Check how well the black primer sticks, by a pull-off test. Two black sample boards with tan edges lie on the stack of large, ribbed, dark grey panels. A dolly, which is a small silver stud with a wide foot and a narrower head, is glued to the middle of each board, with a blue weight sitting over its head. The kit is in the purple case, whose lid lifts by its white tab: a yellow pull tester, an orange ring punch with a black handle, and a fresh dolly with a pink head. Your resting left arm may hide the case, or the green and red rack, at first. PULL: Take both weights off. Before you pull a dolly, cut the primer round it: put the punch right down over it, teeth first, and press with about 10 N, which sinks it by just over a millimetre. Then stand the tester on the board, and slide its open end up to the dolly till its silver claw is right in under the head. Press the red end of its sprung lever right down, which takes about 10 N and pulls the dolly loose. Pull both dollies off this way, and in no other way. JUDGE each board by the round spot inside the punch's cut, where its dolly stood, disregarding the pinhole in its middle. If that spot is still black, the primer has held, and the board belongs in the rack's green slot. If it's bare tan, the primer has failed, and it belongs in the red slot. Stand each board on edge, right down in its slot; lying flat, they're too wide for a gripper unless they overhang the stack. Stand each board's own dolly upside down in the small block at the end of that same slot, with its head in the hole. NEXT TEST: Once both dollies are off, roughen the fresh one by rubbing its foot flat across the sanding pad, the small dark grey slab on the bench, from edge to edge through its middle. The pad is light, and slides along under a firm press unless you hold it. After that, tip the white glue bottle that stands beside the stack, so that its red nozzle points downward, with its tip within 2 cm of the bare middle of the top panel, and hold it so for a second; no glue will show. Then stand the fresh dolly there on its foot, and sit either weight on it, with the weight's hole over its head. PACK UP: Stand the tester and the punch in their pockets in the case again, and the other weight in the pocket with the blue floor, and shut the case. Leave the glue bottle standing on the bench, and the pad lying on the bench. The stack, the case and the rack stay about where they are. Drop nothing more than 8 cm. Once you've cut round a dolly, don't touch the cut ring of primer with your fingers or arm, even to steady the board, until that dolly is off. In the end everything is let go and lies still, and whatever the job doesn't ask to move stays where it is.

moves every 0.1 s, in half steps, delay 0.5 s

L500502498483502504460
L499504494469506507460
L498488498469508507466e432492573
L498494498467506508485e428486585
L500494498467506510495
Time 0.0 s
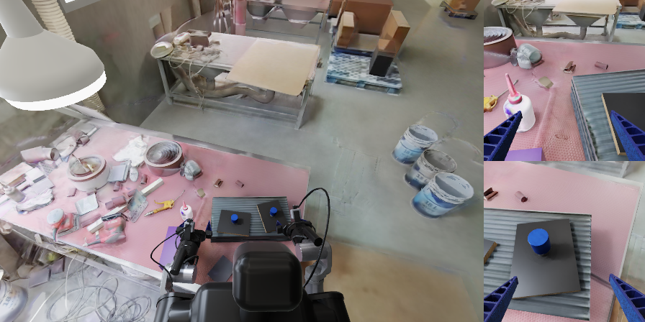C548 R563762378485559580598501517104e576757273 L452762376510527596599501490104e440755248

L500494496465506508500
L498494498465502506500
L496496498465500506500
L498498496465500506500
L496500496465498506500
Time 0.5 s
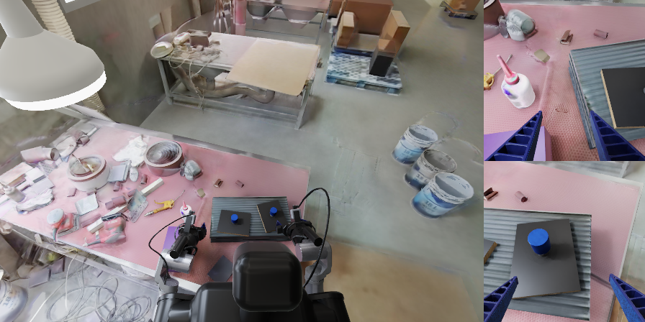C548 R563762378485559580598501517104e576757273 L452765373512558580599503484056e430753264

L497502494463496504500e473444582
L497502494463492504500e436412573
L491506491469484505500
L491508489473478505500
L496510485482470502500e472444531
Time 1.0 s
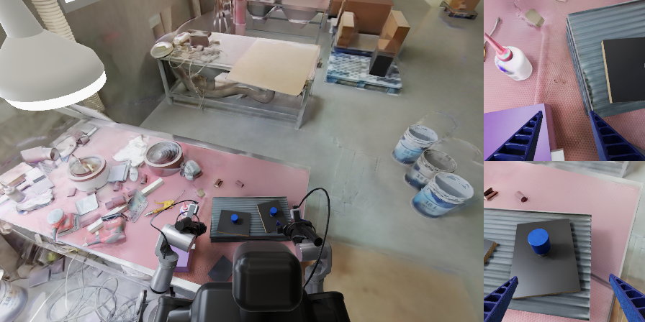C548 R563762378485559580598501517104e576757273 L452765371508583555598502482056e423744288

L493506489490464501500e480460518
L495508487494466499500
L495508489498464500500
L497510488500464500500
L497506488500466502500e487474509
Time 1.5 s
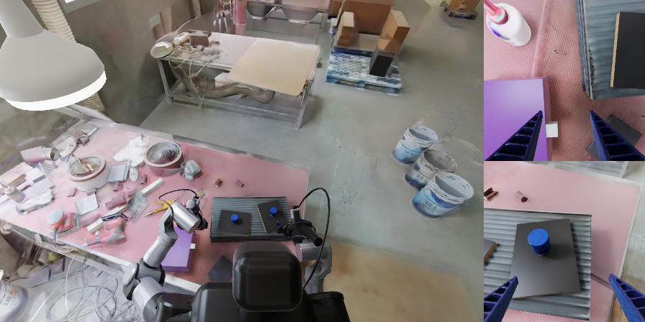C548 R563762378485559580598501517104e576757273 L451767368500595532600500501056e415729302

L495506487498464500500e489470511
L497506490500464500500
L497508488500464500500
L497508488498464500500e497476512
L495506487498464500500e494472513
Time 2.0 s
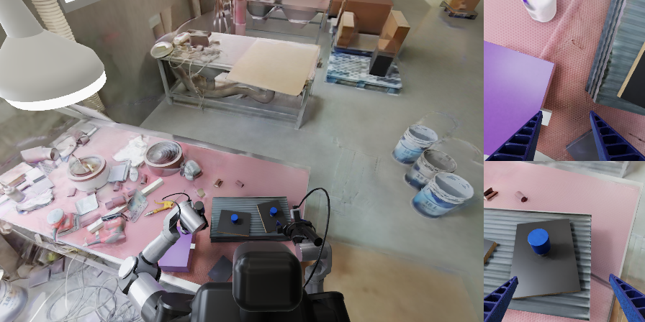C548 R563762378485559580598501517104e576757273 L450769364490596527593500536056e412723305

L495506489500464500500
L497508488498464500500
L497508488498464500500e500478514
L495508489498464500500
L495508489498464500500
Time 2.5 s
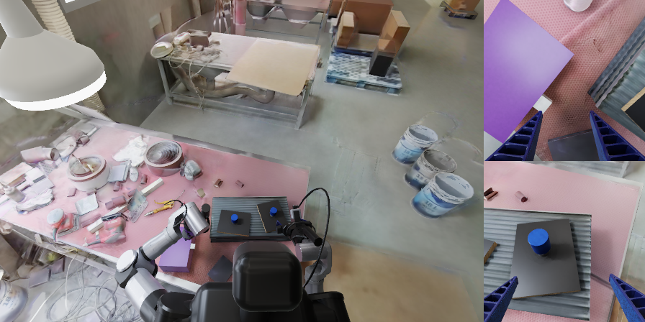C548 R563762378485559580598501517104e576757273 L449771361482596521574499567056e411718308

L497508488498462500500e503482510
L495506487500462500500e501480510
L496504496500480502500
L499504494498482500500
L499506490500470500500e499484506
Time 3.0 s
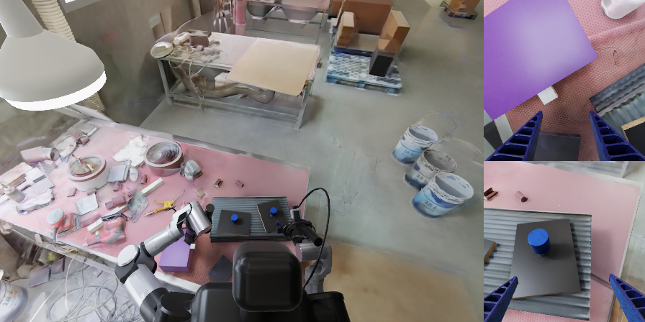C548 R563762378485559580598501517104e576757273 L449774357477597512546500589056e412715310

L497506494500478500500e495474508
L494504495500480500500
L497506492498468500500
L499506492498478500500
L498502496500494500500e496480504
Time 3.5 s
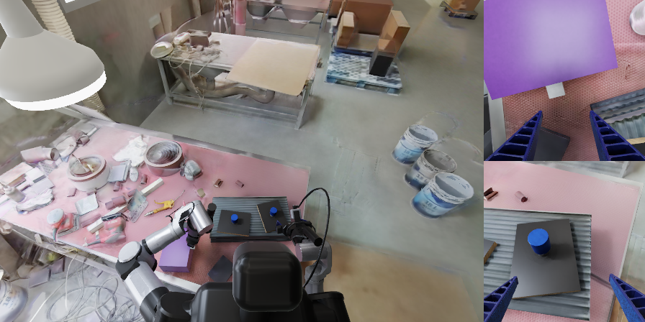C548 R563762378485559580598501517104e576757273 L448775354475597504520501598056e412713312

Le494476503
L498498504
hold
hold
hold
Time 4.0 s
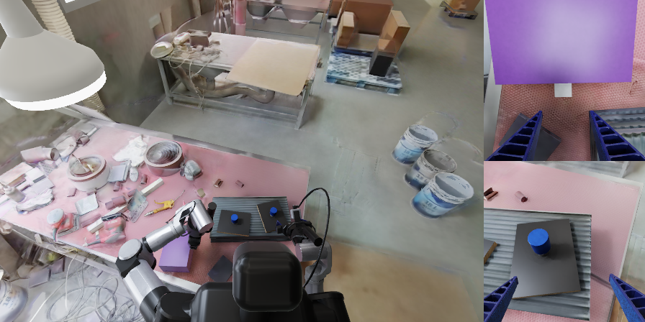C548 R563762378485559580598501517104e576757273 L448777353475597499503502600056e412710313

L500504500
L498510500
L498512498
L496514498e494472503
L496514498e493466505
L492508501
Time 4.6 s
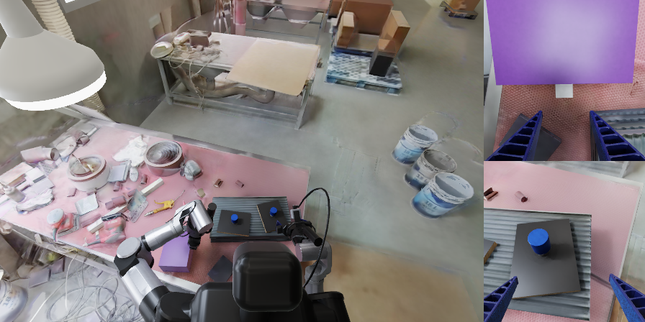C548 R563762378485559580598501517104e576757273 L447777353475597500503501600056e411707313

L498510500500498500500
L496512500
L496512498e498482504
L496512498e498478504
L494510503
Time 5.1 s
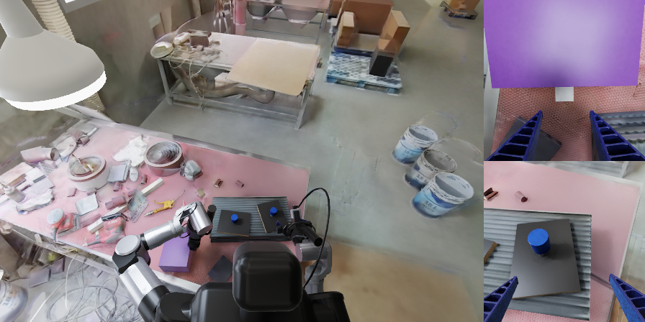C548 R563762378485559580598501517104e576757273 L447780353475597500504501600056e411704314

L496510500
L496512500
L496516498
L496512498e500490502
L498512498e500488504
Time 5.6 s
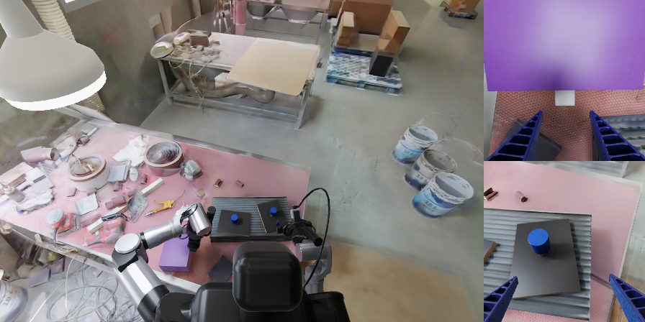C548 R563762378485559580598501517104e576757273 L446783353475597500503501600056e410702314

L494510503
L496510502
L496512500
L496516498
L496512498
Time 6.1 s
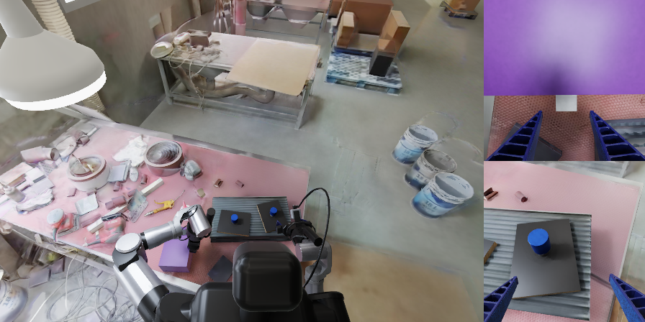C548 R563762378485559580598501517104e576757273 L446786352475597500503501600056e410702314

L498512498
L498514498
L498514498
L496514500
L496514500
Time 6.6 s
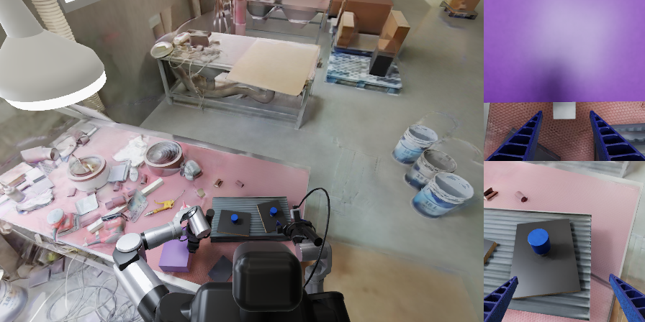C548 R563762378485559580598501517104e576757273 L444788353475597500503501600056e410702314

L496512498
L498506498
L500504498
hold
hold
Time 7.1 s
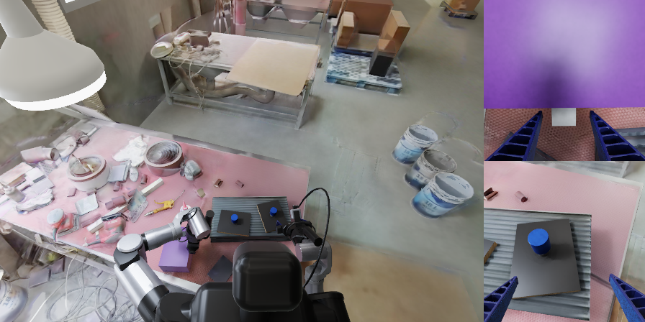C548 R563762378485559580598501517104e576757273 L444791353475597500503501600056e410704314

R500500500500500500494 L500502498498500500494
R500500500500500500494 L500502498498500500494
R500500500500500500488 L500500498500500500488
R500500500500500500488 L500500498500500500488
R500500500500500500488 L500500498500500500488
R500500500500500500488 L498500500500500500488
R500500500500500500488 L498500500500500500488
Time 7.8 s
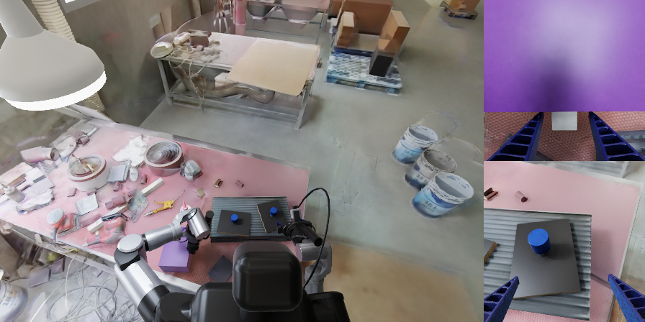C548 R563762378485559580598501517099e576757273 L444792353475597499503501600051e410704313

R500500500500500500488 L500500500500500500488
R500500500500500500488 L500500498500500500488
R500500500500500500490 L500500502500500500488
R500500500500500500494 L500500502500500500494
L500500502500500500494
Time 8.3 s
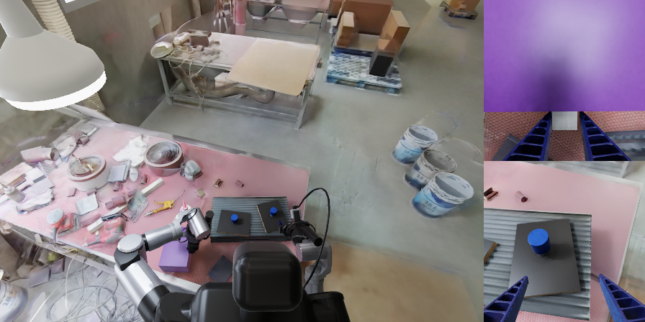C548 R563762378485559580598501517076e576757273 L444792353475597499503501600029e410704313

L500500502500500500494
L500500502502500500504
hold
R484506518488492497500 L492486501500500502500
R466512535475484491500 L484470500499500506500
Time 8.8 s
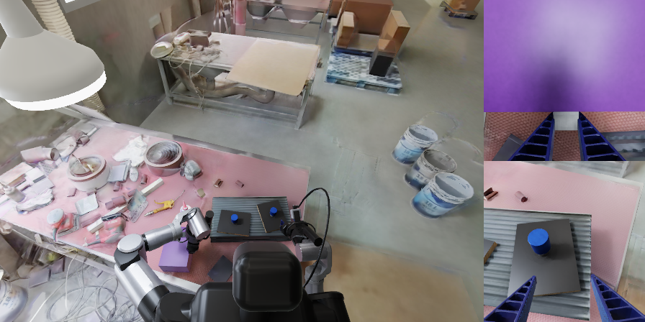C548 R563762378485559580598501517062e576757275 L444792352475597499503502600026e410704313

R463506542477482491500e545464606 L468450500501500510500
R466506536481484494500e549458588 L460442502501500512500
R479512528481486492500 L460448502501500512500
R475508527483486492500 L454454501501500512500
R475508527483488492500 L445454502501500512500
R473508527483488494500e521450565 L441452504500500514500
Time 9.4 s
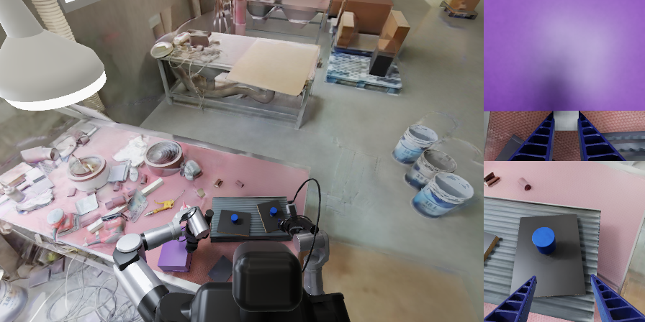C548 R558764383481569570597500526062e578753287 L441787352472596499503502600026e409701313

R484504518488492497500e534460542 L460470502501500510500e492464495
R499502508496496496500 L456476501501500510500e491464493
L439472503501500512500
L427472502500498514500
Re524488503 L452482501501498510500
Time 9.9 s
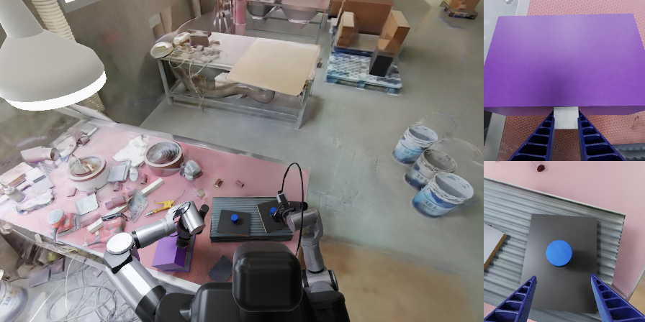C548 R551767390478581554593500538062e583745303 L428775353462592499503502600026e406694311

Re530484503 L450490501501498510500
L433492503501500512500
L423492502500498514500
L454498501501498508500e495484491
Re520488502 L454506501501500508500e495488491
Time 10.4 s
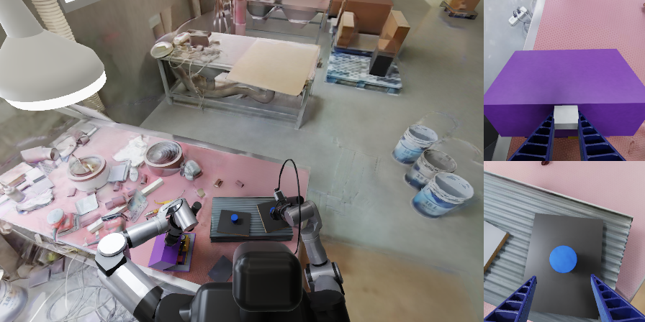C548 R551767391478582553592500539062e587740307 L416769353454589500502502600026e403687308

Re524484503 L437510501501500510500
L436514501501500510500
L454512499499500508500
L464514498499500506500
Re518488502 L468514499499498506500
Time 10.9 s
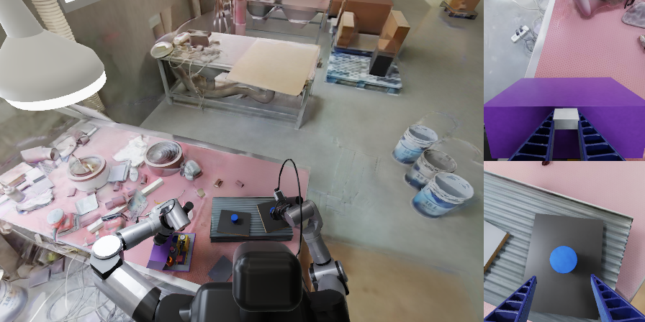C548 R551767391478582553592500539062e590738308 L401768354446584500503501600026e401685305

Re522486502 L472514499499498506500
L478512500
L482512498500500504500
L486510498
L488508499
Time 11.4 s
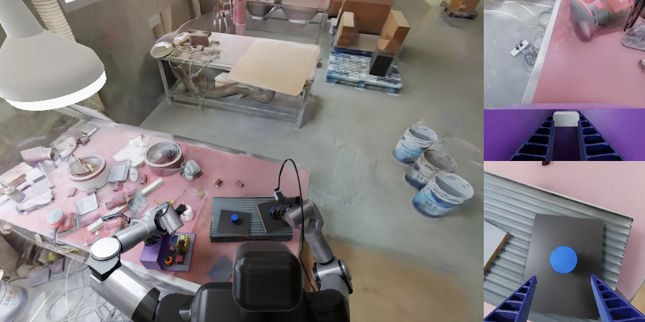C548 R551767391478582553592500539062e593736308 L389771354440580500502501600026e399686303

Re516488502 L488508499500500502500
Re520484502 L488508499
L488506499500500502500
L492504497
L496502498
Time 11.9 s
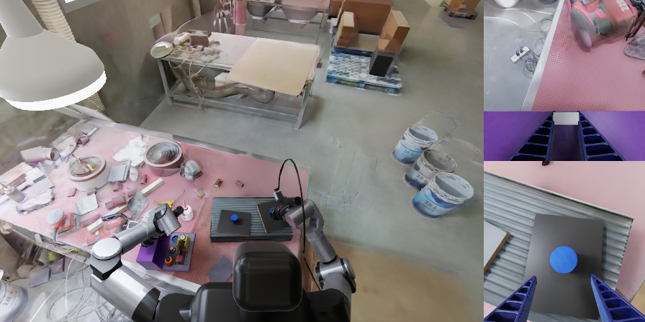C548 R551767391479582553592499539062e596734308 L385773354437578500502501600026e399687303

hold
hold
hold
hold
hold
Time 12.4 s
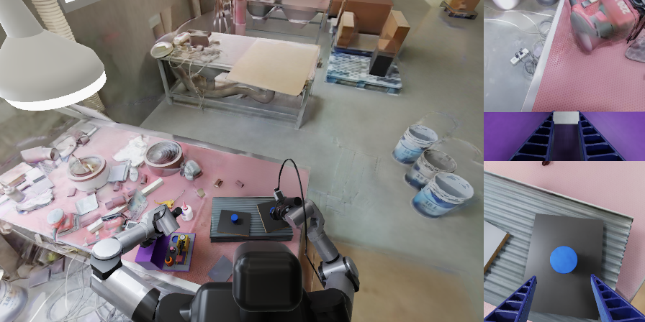C548 R551767391479582553592499539062e598733309 L383774354437577501502501600026e399688303

R500504502
R499508506
R499510506
R497510506
R497510506
R497510506
R497510508
R495512508
R497510506e504496502
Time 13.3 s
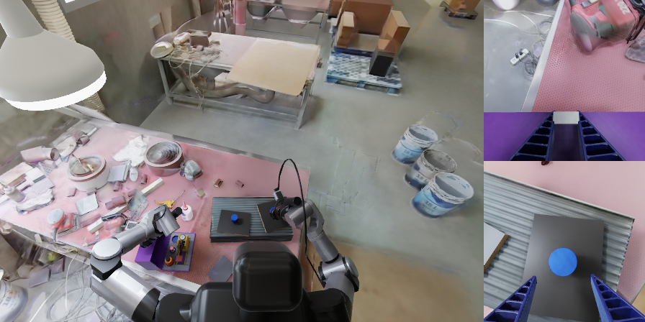C548 R551769392478582552592499539062e597733309 L383774354437577501502501600026e399688302

R497510506e504496502
R499510506
R497510506
R497510506
R497510508
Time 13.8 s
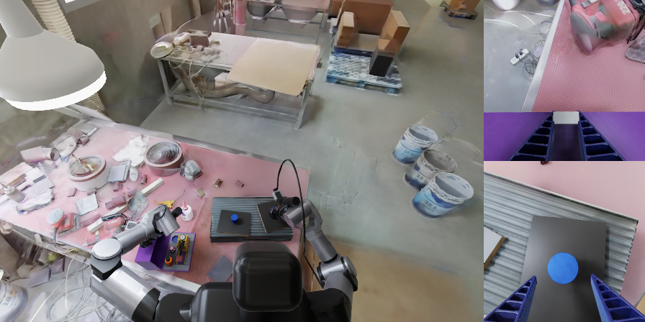C548 R550771393478582553592499539062e596733309 L383774354437577501502501600026e399688302

R497510506
R497510506
R497510508
R497510508
R498506504
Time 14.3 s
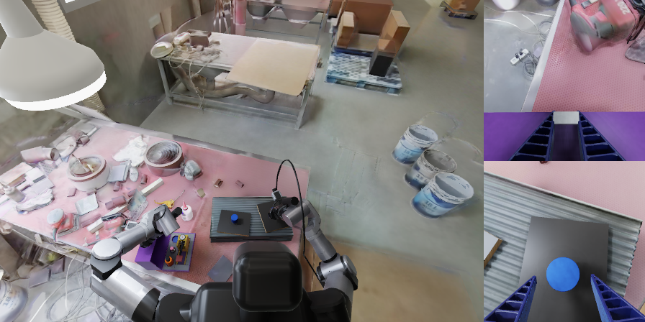C548 R549774395478582552592499539062e596733310 L383774354437577501502501600026e399688302

hold
hold
hold
R500500500500502500494 L500500500500500500537
R500500500500502500494 L500500500500500500537
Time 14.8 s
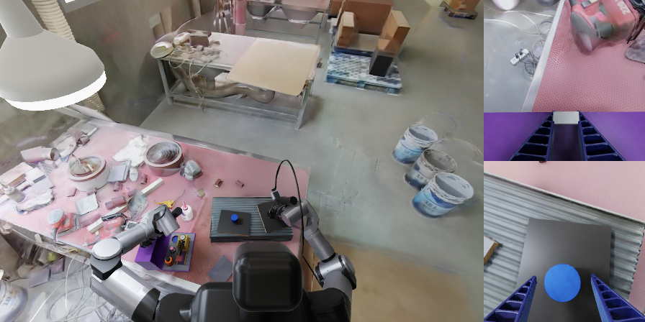C548 R549776397478582552592499539062e595733310 L383774354436577501502501600026e399688302

R498500500500500500488 L501500506502500500524
R500500498500500500488 L501498506502500500506
R500500498500500500488 L502498504
R500500500500500500488 L504498504
R502502500500500500488 L504498504
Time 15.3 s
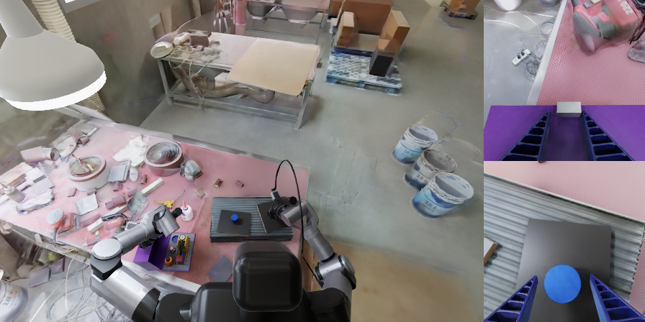C548 R549776397479582553592499538057e595734310 L382775353436577500502502600056e399688302

R502502498500500500488 L502500504
R502502498500500500488 L502500504
R502502498500500500494 L504498504
R502502498500500500494 L504498504
R502490498498500500494 L504500504
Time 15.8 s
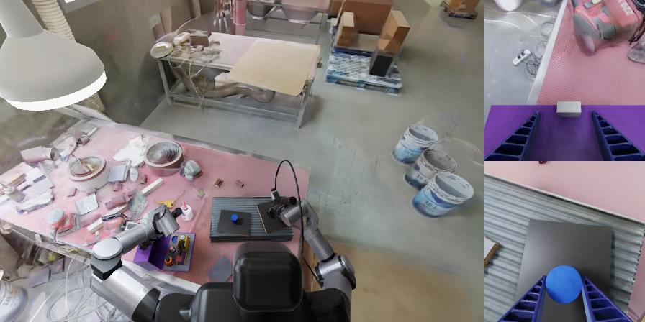C548 R548776397479582553592499539036e595734310 L382775353436577500501502600061e399688303

R502480498498500500504 L502500504
R502464502 L504498504
R502452504 L504498504
R508452517 L515472506500502500500
R517460528 L530446505500504498500
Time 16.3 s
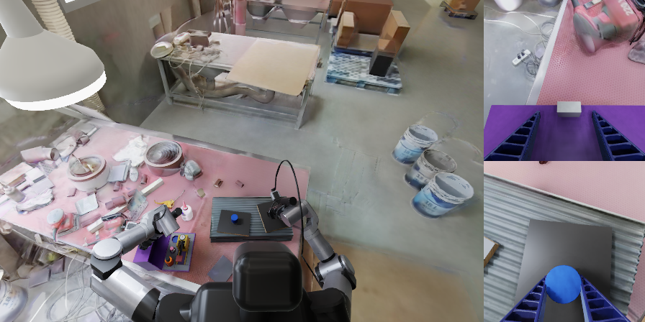C548 R548776396478582552592499539036e595733310 L382775353436577500501502600061e399688303

R523464531 L537434512502506498500
R516474520 L525454509
R525492533 L536478516498514496500
R537508550500498500500 L552488518493522493500
R542510557 L560490521495524493500
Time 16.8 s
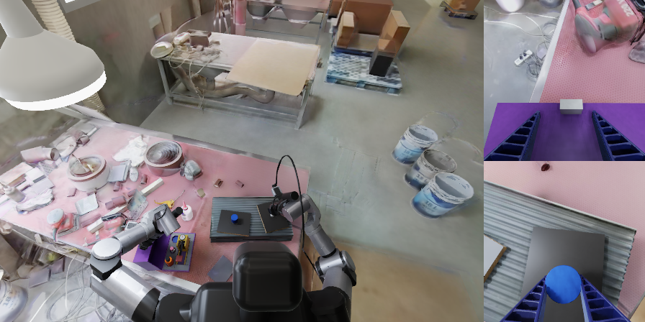C548 R550767399478583552592499539036e595729314 L385770353436577499502503600061e399686303

R537520552 L558494520495526493500
R535532550 L558498520493526493500
R531536546500500502500 L556498522495524493500
R529538543 L556498520495526493500
R530542541 L558498520493526493500e516488518
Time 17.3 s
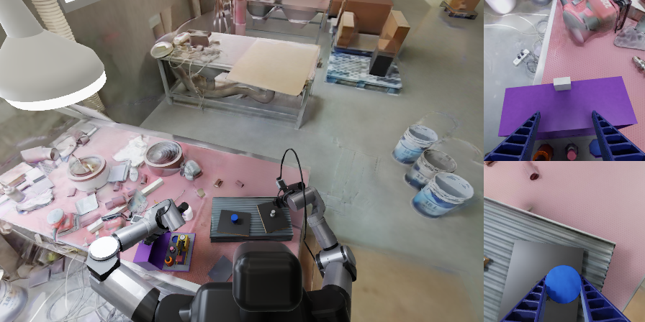C548 R557766409478583552591499540036e594724318 L395763356439579504515506599061e400683304

R528544539500500502500 L558498520493524493500e518488520
R516524522 L560496523495528493500
R505504507 L568498524493532493500
R498494504 L554498518495524493500
R496494504 L554498520495522493500
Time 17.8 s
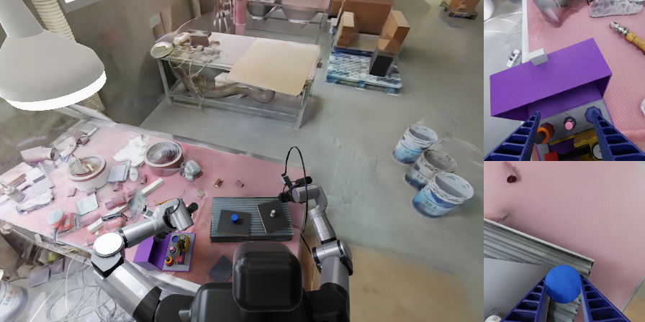C548 R566776421478582552591499541036e590721322 L409763359446583511538513592061e403683307

R496494504 L566498523493528493500
R498494502 L554496522495522493500
R498494502 L550496520495522493500
R498496502 L564498523493528491500
L552496520495522493500
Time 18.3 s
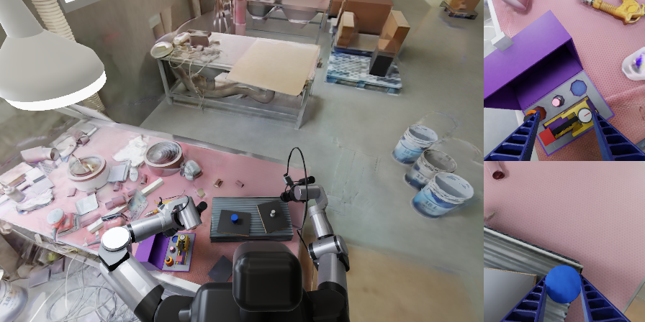C548 R568780423478583552591499541036e588718325 L423764363453587516559517579061e408682312

L550496520495522493500
L566498521493530491500
L554496520497522494500
L550496520495520493500
L564496521491528491500
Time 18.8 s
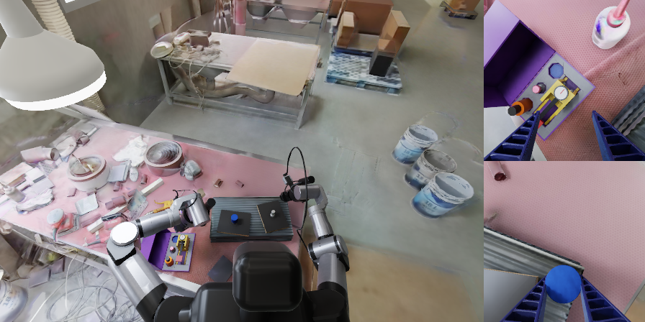C548 R567779424477582552591499541036e587718325 L437764367462591519576518562061e413683317

L552494520497520494500
L550496520497520494500
L566498521491530493500
L552496520495522493500
L550494520497520494500
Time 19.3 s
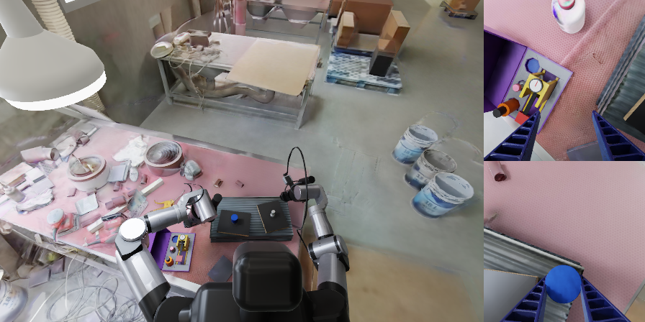C548 R567779424477582552591499541036e587718325 L452764371473594519590517540061e419684321

L564496521493528491500
L556496518495520491500
L550496520495520493500
L564496521491528493500
L552494520495520493500
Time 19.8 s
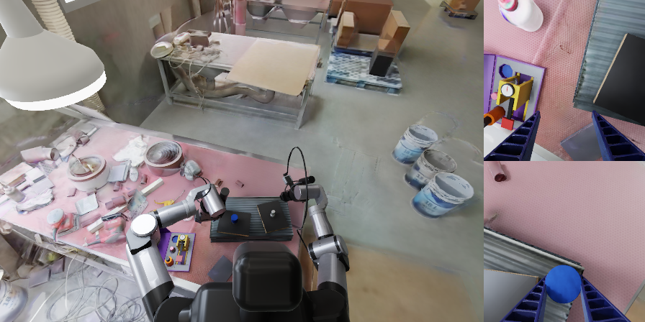C548 R567779424477582552591499541036e587718325 L464764375481597518597515519061e427685326

L546494519497518494500
L552496518495522493500
L552496518495520493500
L529494513498510496500
L523494511498508498500
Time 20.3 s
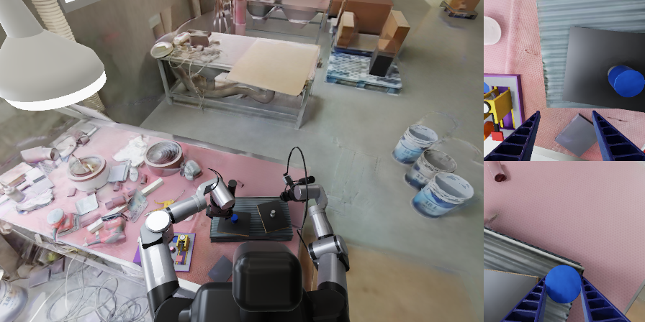C548 R567779424477582552591499541036e587718325 L479764379491599513599510496061e437687330

L527496509496512496500
L529496509498510496500
L521496510498508498500
L519496508498508498500
L515494508
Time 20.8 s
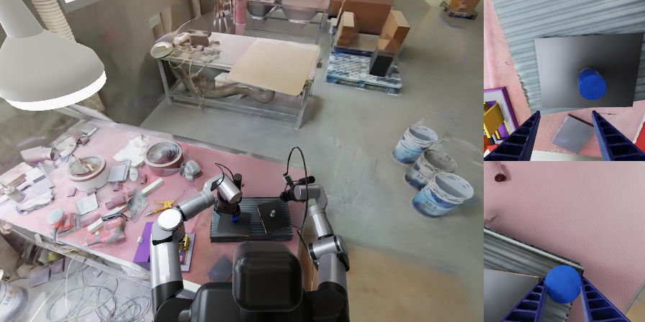C548 R567779424477582552591499541036e587718325 L488764382496600509598505480061e445689332

L515494506500504498500
L517496506498506498500
L515496506498506498500
L511496505
L506496505
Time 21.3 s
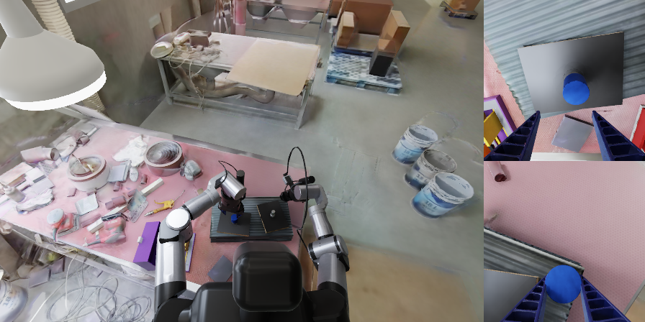C548 R567779424477582552591499541036e587718325 L493765383499600507596503473061e451690333

L504496502
L504496502
L504496502
L504494502
L504494502
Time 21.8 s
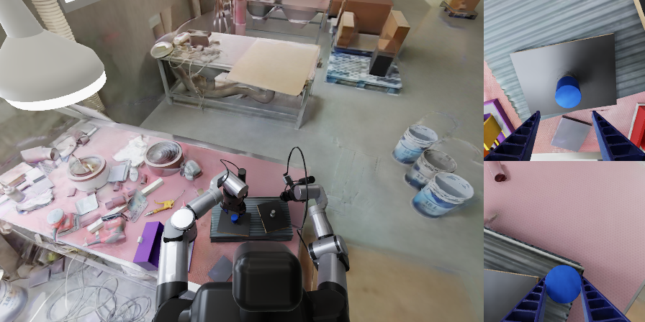C548 R567779424477582552591499541036e587718325 L495765384500600505595501470061e454690333

L504496502
L504496502
L504496502
L504496502
L504496502
L504498502
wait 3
R500506500
R500510500
R500512500
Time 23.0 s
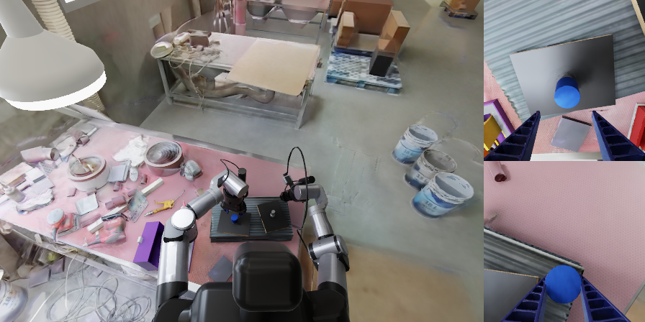C548 R567779424477582552591499541036e587718325 L496764384500600505595501469061e455690333

R500514500
R500516500
R498516498
R498514500
R500516500
R498514500
R496510500
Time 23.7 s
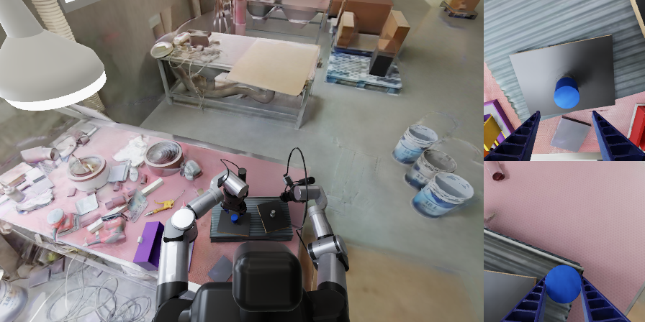C548 R568782424477582552591499541036e587719325 L496764384501600506595501469061e455690333

R498510500
R500512500
R500514498
R500500500
R500500500500500500500
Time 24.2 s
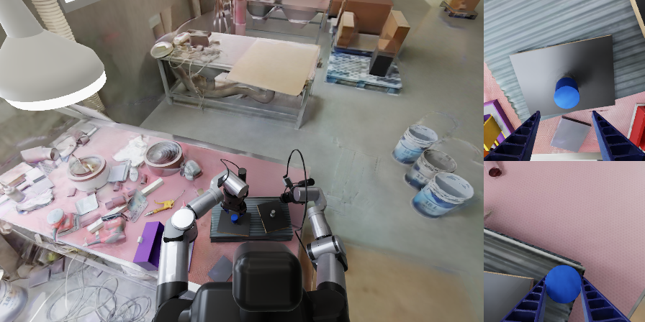C548 R567784424477582552591500541036e586719325 L496764384500600506595501469061e455690333

hold
hold
hold
hold
L500506498
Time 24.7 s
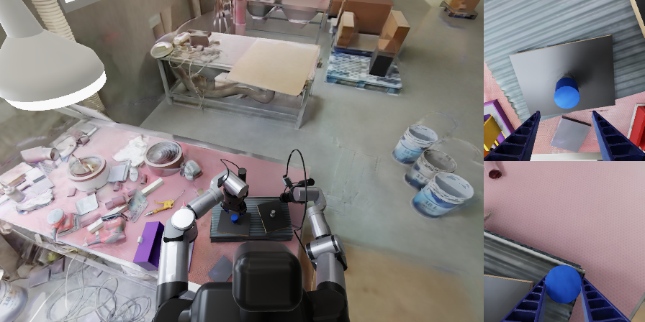C548 R567784425477582553591499541036e585719325 L496764384500600506595501469061e455690333

L500512498
L500514498
L500516498
L500516498
L498516498
L498516498
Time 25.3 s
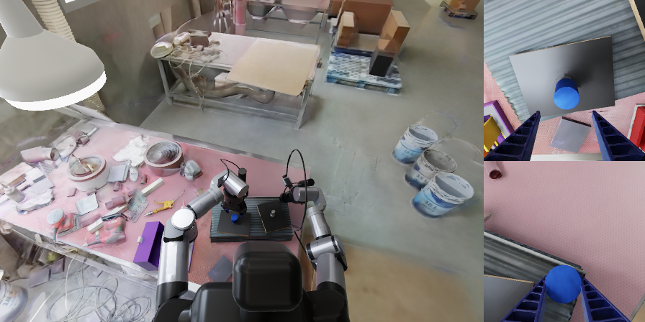C548 R567784425477581553591499541036e585719325 L496765384501600506595501469061e455690333

L498516500
L498516500
L496516498
L496518498
L498516498
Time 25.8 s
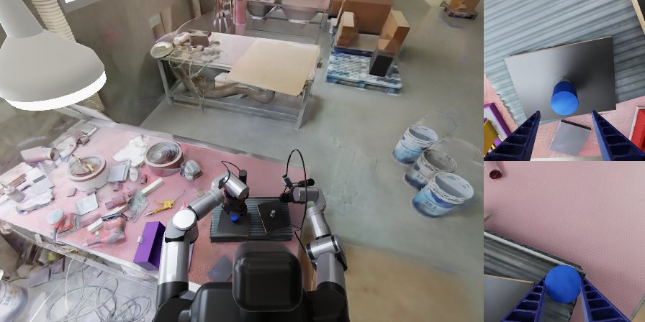C548 R567784425477581553591499541036e585719325 L497768384501600506595501469061e455692333

L498514498
L498516500
L498516500
L498516498
L496518500
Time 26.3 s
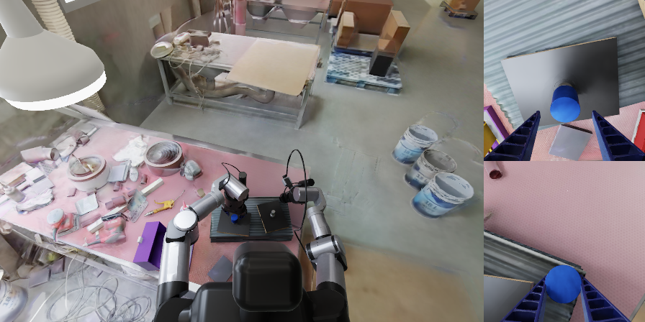C548 R567784425477581553591499541036e585719325 L497771384501600506595501469061e456693333

L498516498
L498510498
L498504498
L496504500
L496504500
